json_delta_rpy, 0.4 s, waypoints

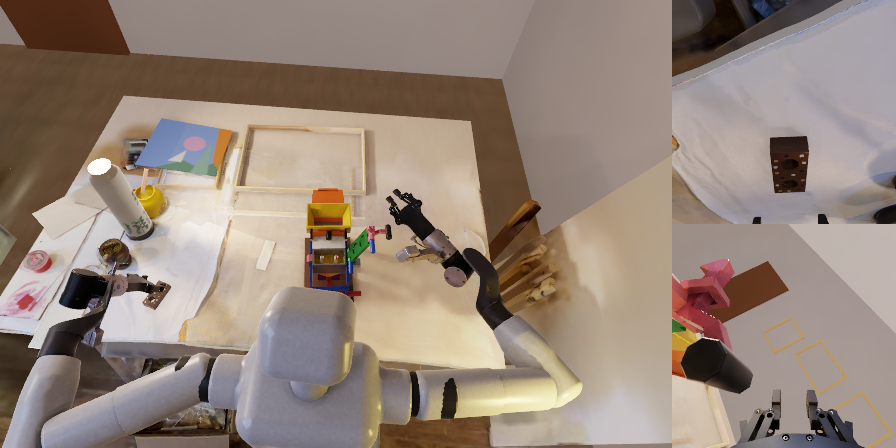R 497 -173 297, 66 70 28, 12 -47 88, 24. L 303 495 78, 48 -18 -86, 34 94 -1, 56. Camera -195 -36 1152, 57 1 -82, 6 -100 3

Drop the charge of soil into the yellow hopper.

{"right": {"position": {"x": 0.0, "y": 0.0, "z": -0.2}, "grip": 0.35}, "left": {"position": {"x": 17.0, "y": -3.0, "z": -47.9}, "rotation": {"roll": 0.1, "pitch": 1.2, "yaw": 0.8}, "grip": 0.80}}
